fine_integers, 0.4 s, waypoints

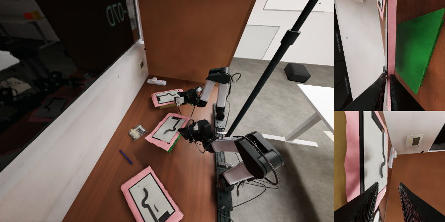R 348 -379 107, 76 -60 -26, 14 -24 96, 40. L 280 3 138, 84 -37 -40, -37 16 -92, 6. Camera 257 492 835, 15 -67 -73, -98 -21 0
34827,-37887,10704,17450,7330,7024,3951,27981,317,13766,-12143,18606,-12252,583

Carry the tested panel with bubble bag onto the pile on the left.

34837,-37889,10698,17449,7325,7028,4000,33084,10210,14683,-14828,15046,-10143,0
